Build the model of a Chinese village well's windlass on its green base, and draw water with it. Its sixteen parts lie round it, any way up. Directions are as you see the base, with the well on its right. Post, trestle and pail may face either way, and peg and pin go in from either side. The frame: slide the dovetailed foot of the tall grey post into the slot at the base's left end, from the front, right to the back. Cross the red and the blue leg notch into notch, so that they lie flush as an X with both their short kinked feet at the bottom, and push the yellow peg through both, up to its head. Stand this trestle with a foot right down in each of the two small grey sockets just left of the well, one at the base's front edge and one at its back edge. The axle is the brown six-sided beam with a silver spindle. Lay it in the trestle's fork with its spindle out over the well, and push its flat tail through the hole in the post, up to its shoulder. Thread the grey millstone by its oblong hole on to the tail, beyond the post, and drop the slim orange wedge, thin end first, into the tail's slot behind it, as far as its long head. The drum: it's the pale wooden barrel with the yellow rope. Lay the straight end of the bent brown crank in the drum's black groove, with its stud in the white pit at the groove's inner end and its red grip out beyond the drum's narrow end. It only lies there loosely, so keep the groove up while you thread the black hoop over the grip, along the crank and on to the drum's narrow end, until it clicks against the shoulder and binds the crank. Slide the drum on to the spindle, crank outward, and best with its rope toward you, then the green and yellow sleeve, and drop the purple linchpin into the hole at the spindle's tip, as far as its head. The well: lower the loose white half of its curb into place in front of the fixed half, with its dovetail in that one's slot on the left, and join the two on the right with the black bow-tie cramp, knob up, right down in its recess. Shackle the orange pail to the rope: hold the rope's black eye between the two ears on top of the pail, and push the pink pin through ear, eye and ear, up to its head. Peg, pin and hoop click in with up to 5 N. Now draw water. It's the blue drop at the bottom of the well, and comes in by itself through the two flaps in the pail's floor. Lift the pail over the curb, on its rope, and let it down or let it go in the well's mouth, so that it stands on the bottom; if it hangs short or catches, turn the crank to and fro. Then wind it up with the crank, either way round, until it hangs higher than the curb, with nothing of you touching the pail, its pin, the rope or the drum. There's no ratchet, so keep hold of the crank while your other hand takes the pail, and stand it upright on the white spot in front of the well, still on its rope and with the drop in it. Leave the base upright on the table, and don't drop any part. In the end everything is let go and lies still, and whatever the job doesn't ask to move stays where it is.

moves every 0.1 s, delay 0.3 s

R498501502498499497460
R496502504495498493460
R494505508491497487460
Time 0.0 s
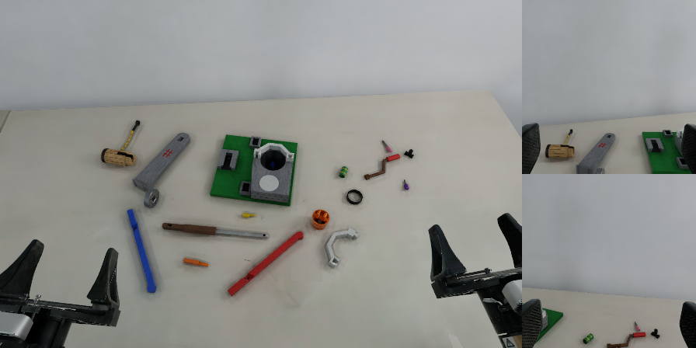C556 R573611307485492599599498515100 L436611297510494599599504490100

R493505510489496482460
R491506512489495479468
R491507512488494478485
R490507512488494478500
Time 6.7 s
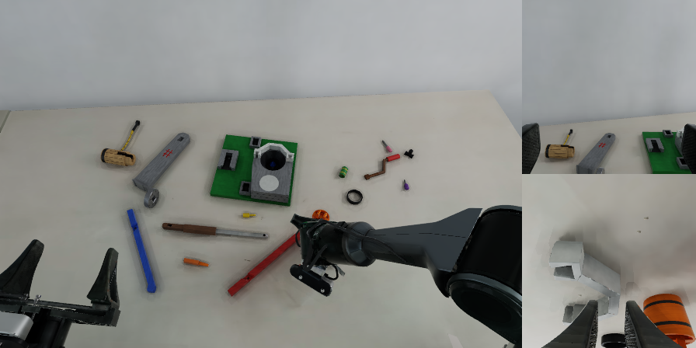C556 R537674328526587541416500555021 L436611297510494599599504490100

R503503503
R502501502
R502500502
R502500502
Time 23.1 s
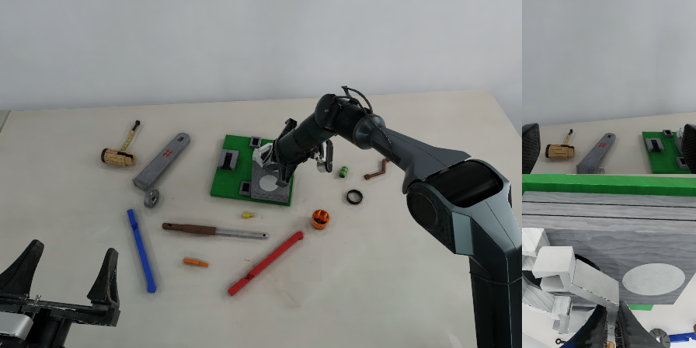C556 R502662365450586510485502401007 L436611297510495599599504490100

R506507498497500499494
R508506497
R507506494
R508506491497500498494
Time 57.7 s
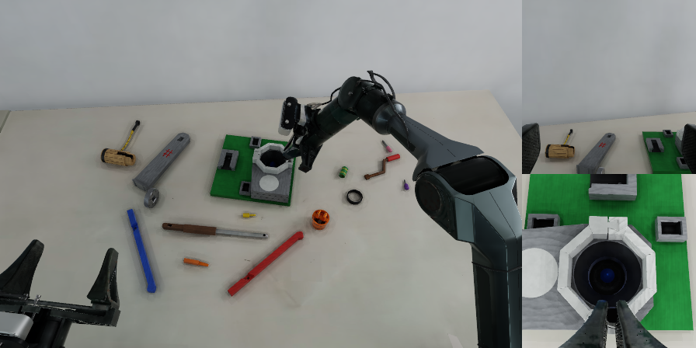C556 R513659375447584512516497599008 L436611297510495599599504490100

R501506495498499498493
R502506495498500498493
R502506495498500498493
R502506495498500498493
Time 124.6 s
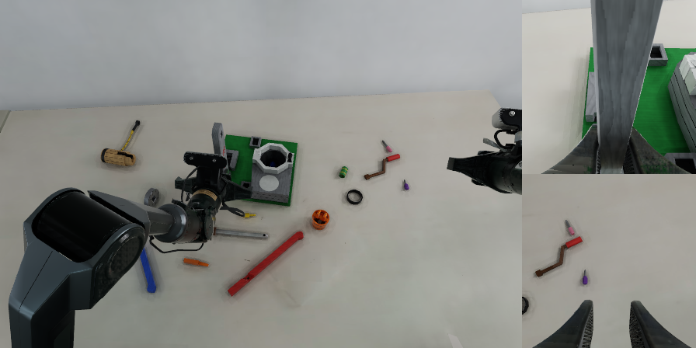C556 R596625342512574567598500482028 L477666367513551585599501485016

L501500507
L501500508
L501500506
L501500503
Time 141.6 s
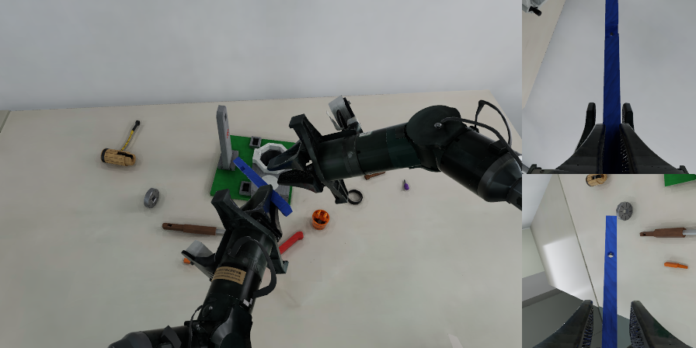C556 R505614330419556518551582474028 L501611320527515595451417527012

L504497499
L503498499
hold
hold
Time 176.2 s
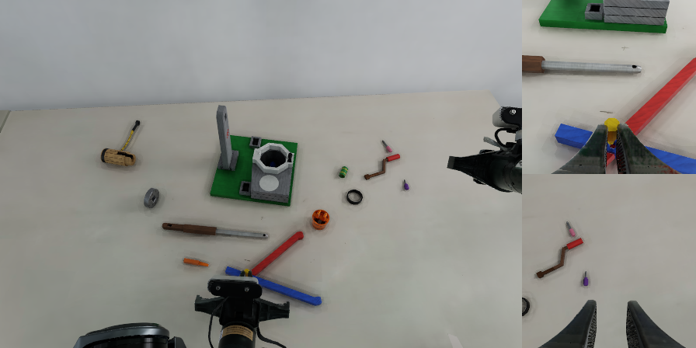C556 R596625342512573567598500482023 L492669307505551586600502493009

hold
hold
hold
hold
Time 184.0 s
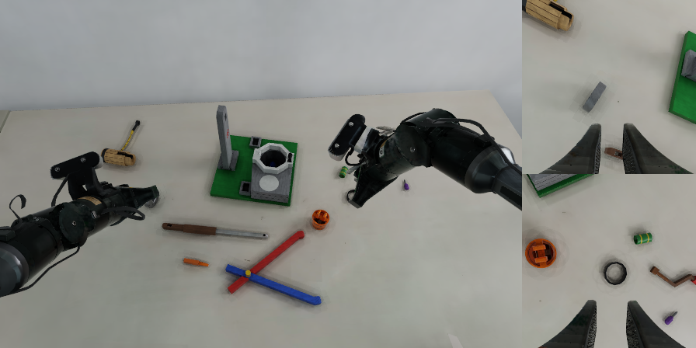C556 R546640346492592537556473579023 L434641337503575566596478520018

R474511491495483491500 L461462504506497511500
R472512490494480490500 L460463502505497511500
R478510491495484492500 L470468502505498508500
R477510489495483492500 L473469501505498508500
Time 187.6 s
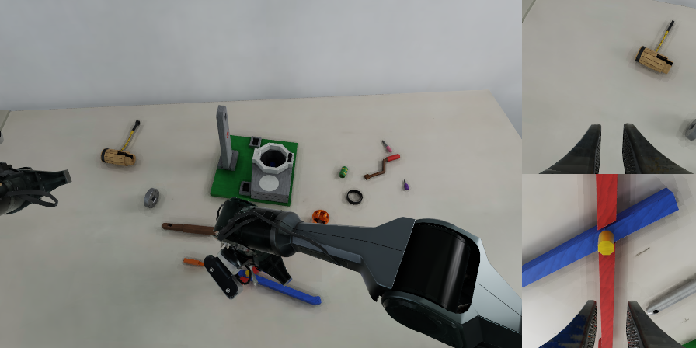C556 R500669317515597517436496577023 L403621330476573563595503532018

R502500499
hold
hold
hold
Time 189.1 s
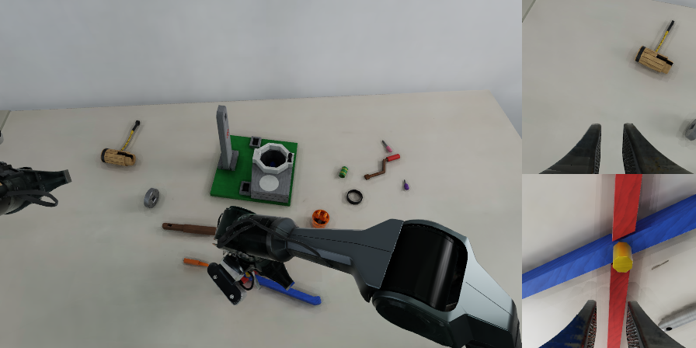C556 R501674316518597516434499575023 L403621330476573563595503532018

R500506504
R500504503
R500502503
R500501503
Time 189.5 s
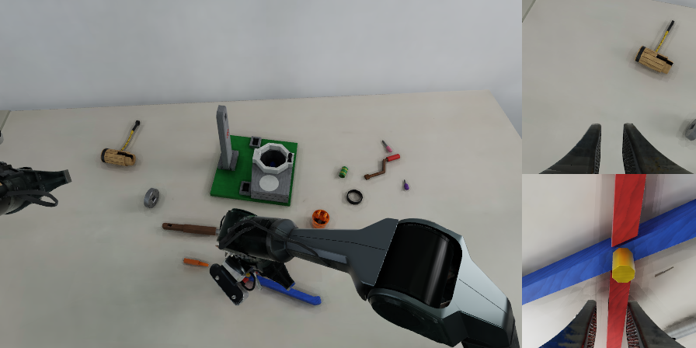C556 R502676316518597517434499575023 L403621330476573563595503532018

R499501503
R499501503
R499501502
hold
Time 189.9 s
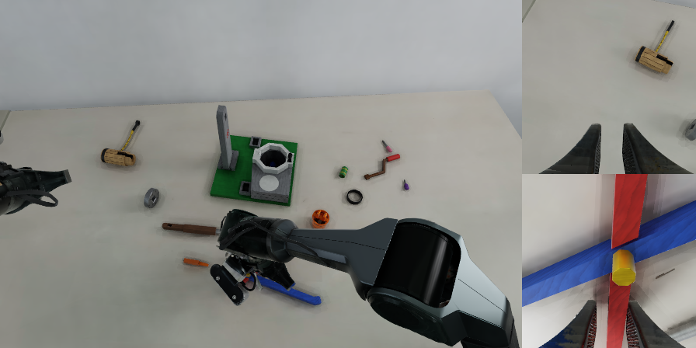C556 R502677316517597517434499575023 L403621330476573563595503532018

hold
hold
R500500500500500500477
R500500500500500500477
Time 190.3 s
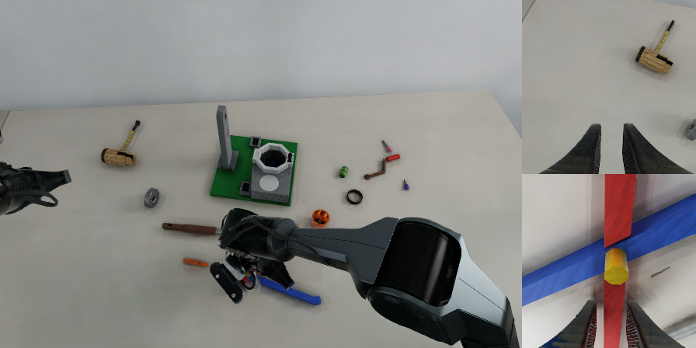C556 R502677317517597517435498576023 L403621330476573563595503532018

R500500500500500500489
R500500500500500500490
R500500500500500500490
hold
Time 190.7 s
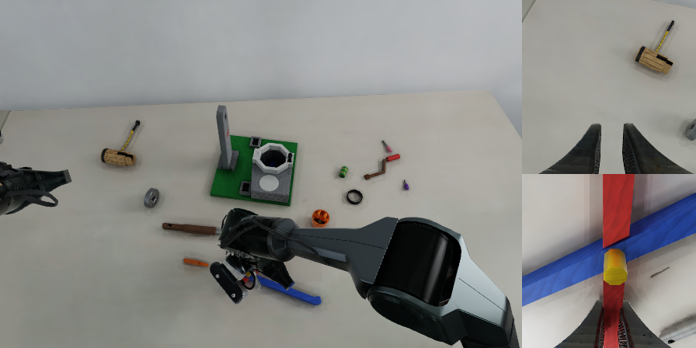C556 R502677317517597517435498576011 L403621330476573563595503532018

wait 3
R500489500
R500479500
R501464506503502502490
R499450512506504505490
R498446522511506510490
R499447529515508513490
R501453533517509515490
R501460533518509516490
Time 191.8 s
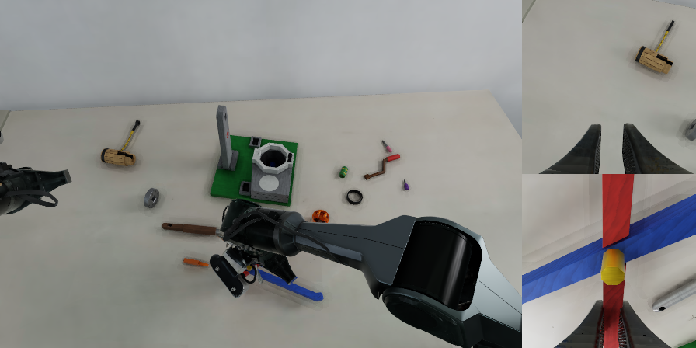C556 R502668319515597520437494578011 L403621330476573563595503532018

R500465533518509517490
R498468534517509518490
R496468536517508519490
R494468537517507520490
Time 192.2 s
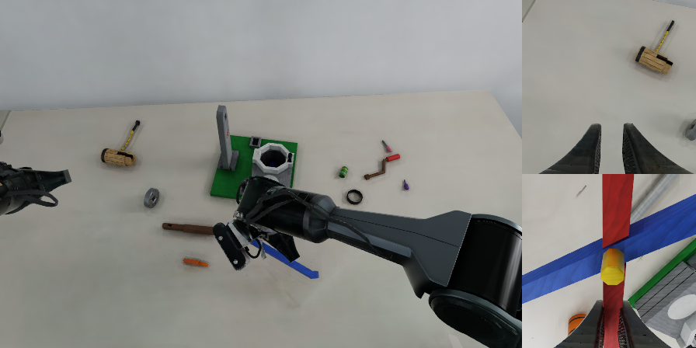C556 R503655329503594535448472580011 L403621330476573563595503532018

R493467538517506521490
R491467539516505522490
R489466540515503523490
R488466540515502523490
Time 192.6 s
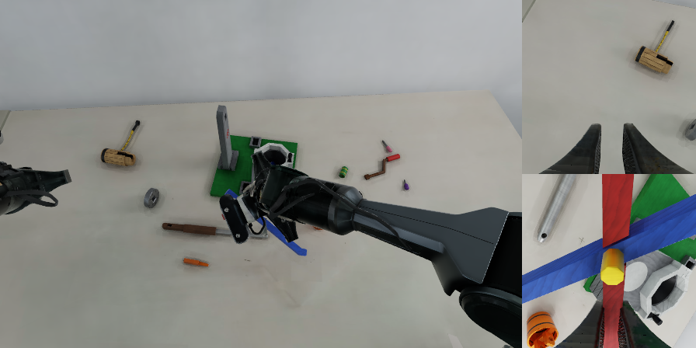C556 R502646342488584553465447577011 L403621330476573563595503532018

R490473528511501516490
R490473527510500517490
R489471530510499519490
R490475525508499516490
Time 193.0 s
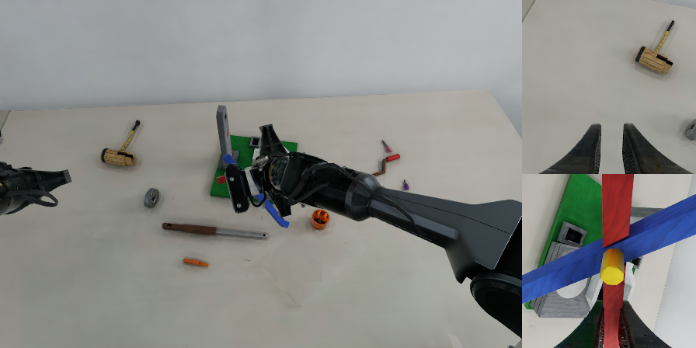C556 R499639354473572564482431570012 L403621330476573563595503532018

R489475527508498517490
R488473531509497520490
R487469534509495524490
R487467533508494526490
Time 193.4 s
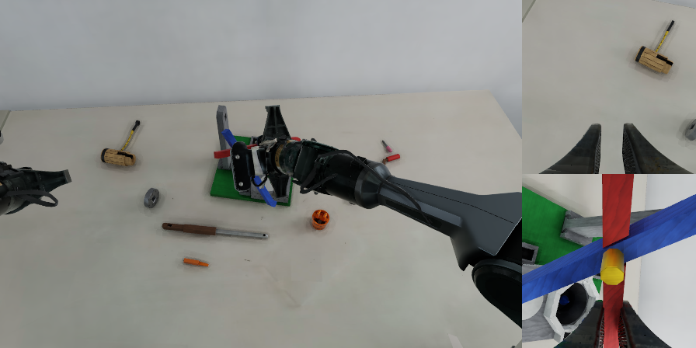C556 R497635361463563568493425565012 L403621330476573563595503532018

R488468528506491526490
R488469525505489525490
R488474520502487524490
R489479517500486523490
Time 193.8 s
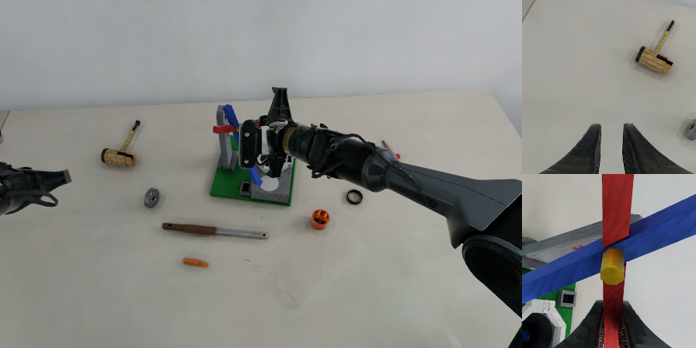C556 R494629373445546569511421561012 L403621330476573563595503532018

R491486514497485522490
R492491513495484521490
R494500511493483518490
R496507510491482517490
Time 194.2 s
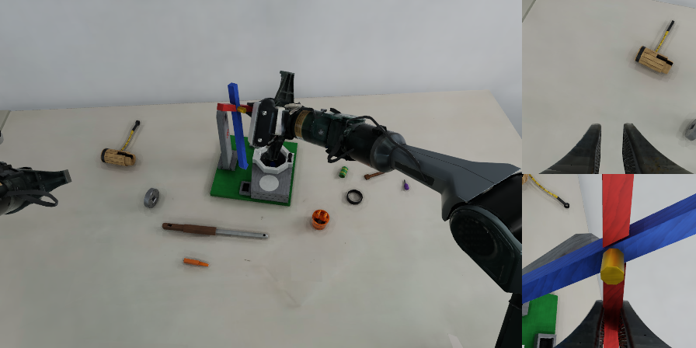C556 R492626379429533562520426564012 L403621330476573563595503532018

R499518506490483514490
R501524503490484511490
R501518501492488508490
R500514500495492506490
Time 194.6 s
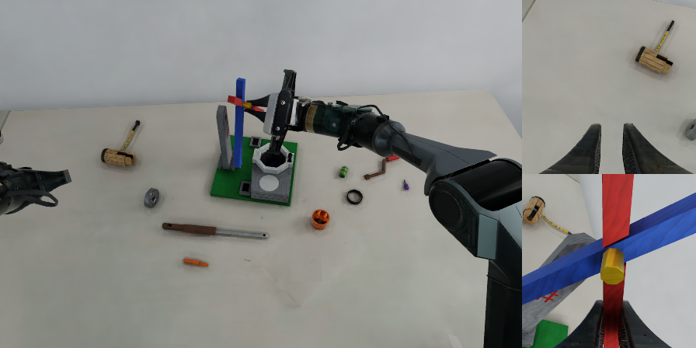C556 R492632384412524542520439577012 L403621330476573563595503532018

R499509500498494505490
R499506500500496504490
R500505501500497504490
R500500502501498503490
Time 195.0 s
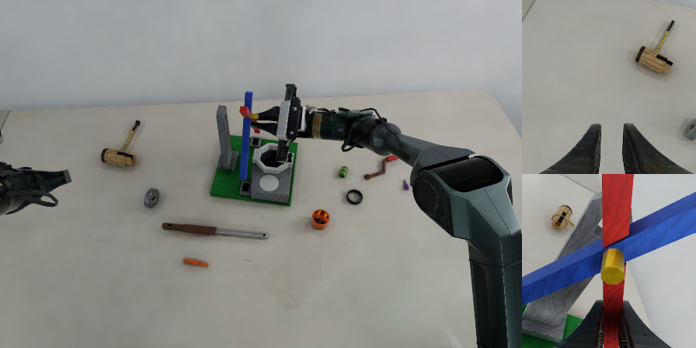C556 R493642384407523530515449584012 L403621330476573563595503532018

R499497502503498503490
R498495502503499502490
R498495502504499502490
R498496503503500502490
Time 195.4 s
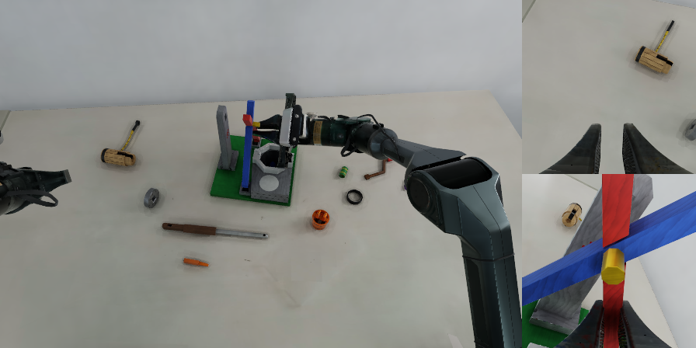C556 R493648383407523528514452586012 L403621330476573563595503532018

R498496503503500503490
R498496503503500503490
R498495503502500503490
R498495503
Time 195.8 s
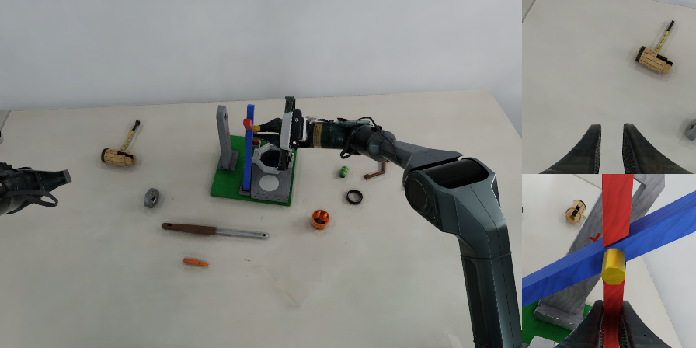C556 R493649383406523527513451586012 L403621330476573563595503532018

R499495503
R499495503
R499495503
R499495503
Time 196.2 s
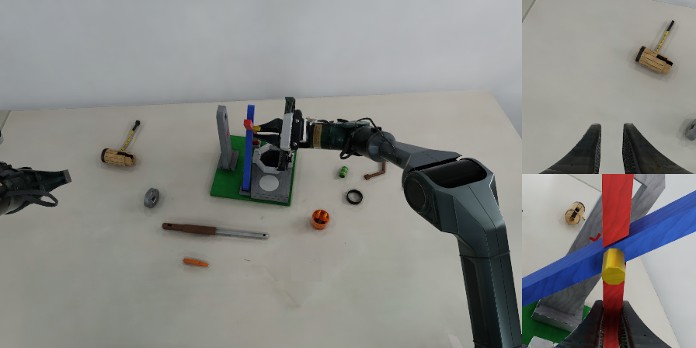C556 R493649383406521527513450586012 L403621330476573563595503532018

R499495502
R499495501
R499496501
R499496501
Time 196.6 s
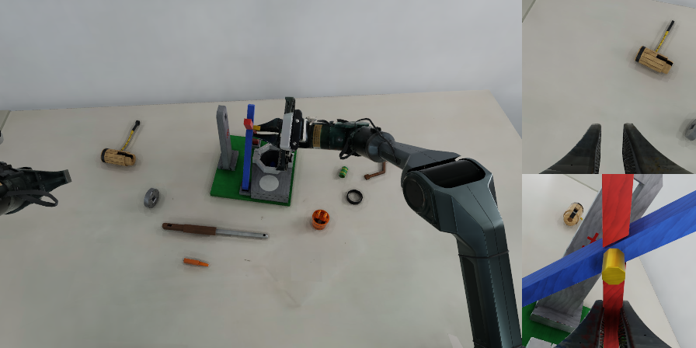C556 R493650383406520527514450586012 L403621330476573563595503532018

R499496500
R499498500
R500498500
hold
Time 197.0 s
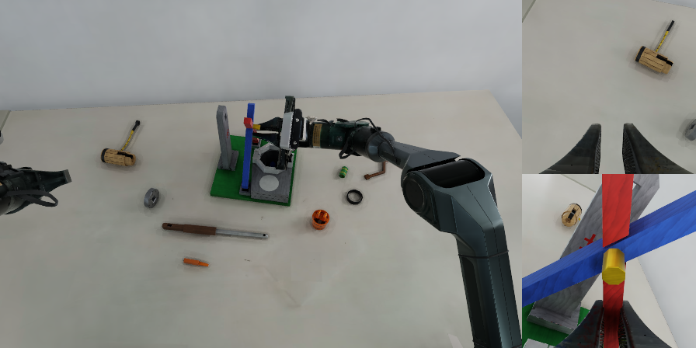C556 R493649384406520527514450585012 L403621330476573563595503532018

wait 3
R498501499
R497503499
R498504499
R499505499
R499507499
R499509499
R498512498
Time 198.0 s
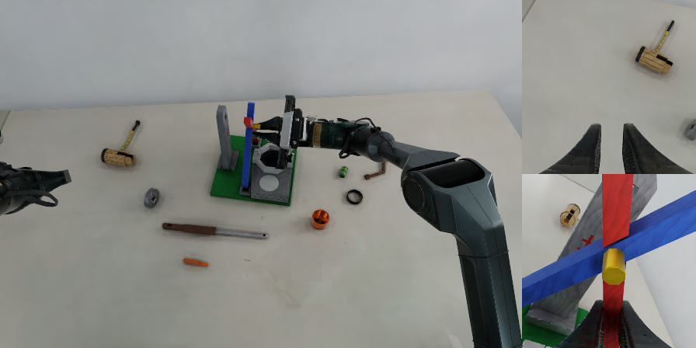C556 R493649384406519528515449585012 L403621330476573563595503532018

R498514498
R499512498
R498509498
R499507498
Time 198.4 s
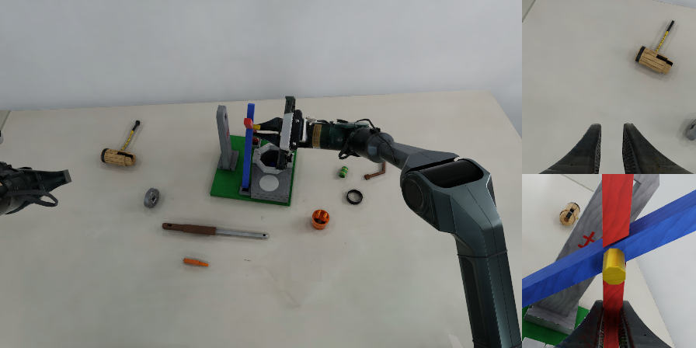C556 R493650384406519528515449585012 L403621330476573563595503532018

R499507498
R499507498
R499507498
R499506498
R499504499
R499503499
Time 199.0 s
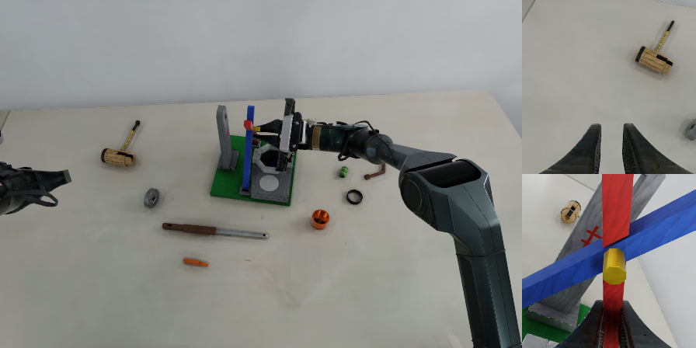C556 R493652384406519528515449585012 L403621330476573563595503532018

R499502499
R499502499
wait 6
R500500499
R500500500
R500500500500500500514
R500499500500500500509
R500500500500500500505
hold
R503498502
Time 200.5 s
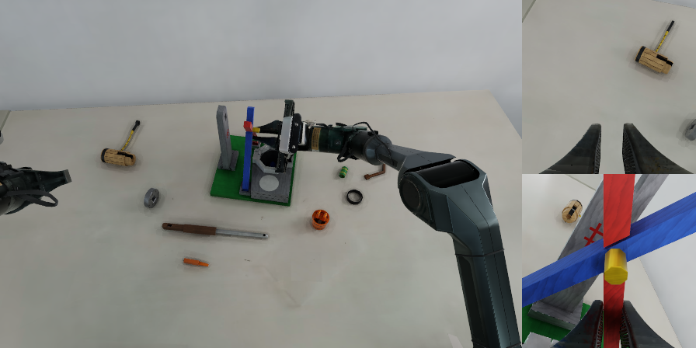C556 R493652384406519528515449585018 L403621330476573563595503532018

R503498502
R513496499
R523493496
R531482486500501500500
R535472479500500500500
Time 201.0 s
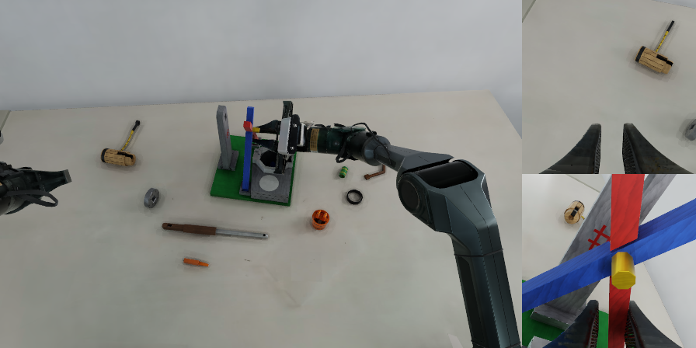C556 R492652383406519527514450585020 L403621330476573563595503532018

R520479469498499500500
R505491462496499499500
R495504458494499499500
R492504471496499499500
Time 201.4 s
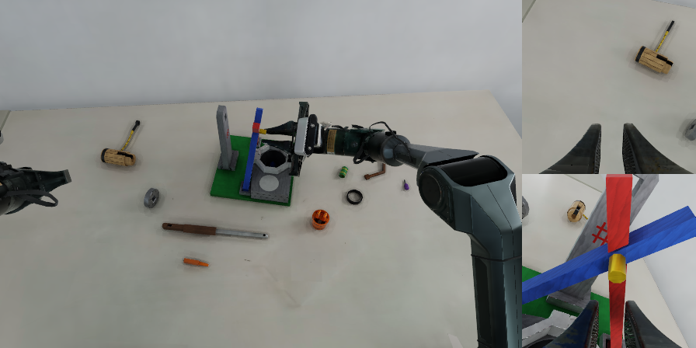C556 R502648379406520528516453587020 L403621330476573563595503532018

R488504474496499499500
R484504473494500499500
R480507468492501498500
R484505476494500498500
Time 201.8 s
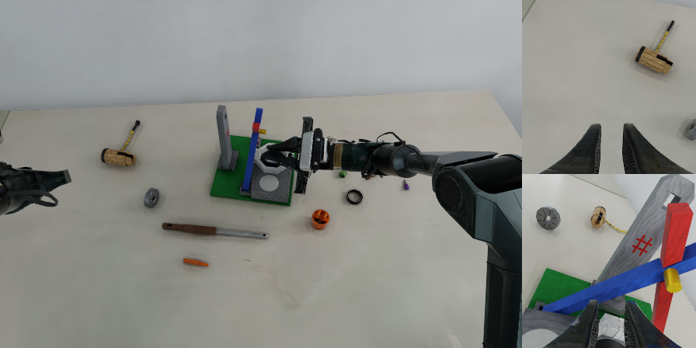C556 R502650367406524525514459590020 L403621330476573563595503532018

R485506476494500497500
R485508472493501497500
R484510468491502496500
R487507475494501497500
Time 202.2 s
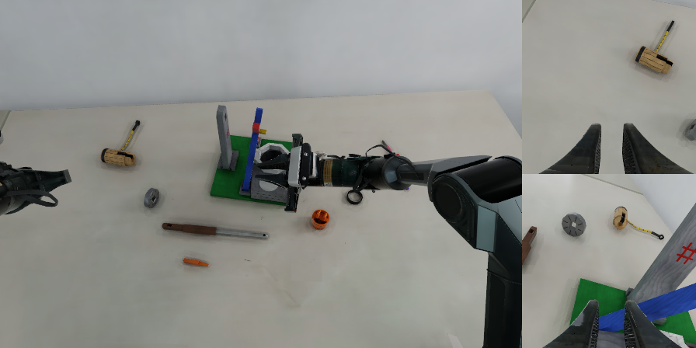C556 R496653357407528522512467593020 L403621330476573563595503532018

R488508475494500497500
R488511473493501496500
R489513472492501496500
R489514473493501496500
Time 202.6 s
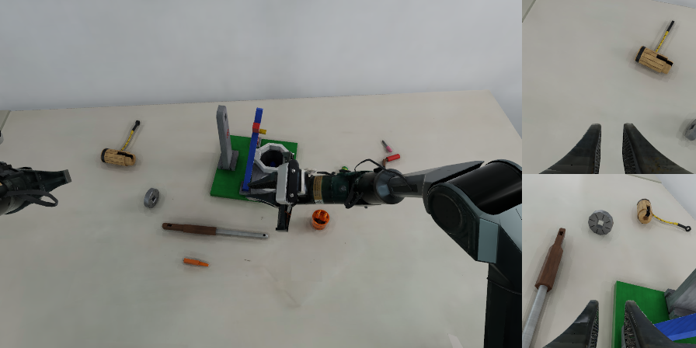C556 R492656347408534520511474596020 L403621330476573563595503532017

R492513478495501497500
R494511483496501497500
R495509487497500498500
R497506492
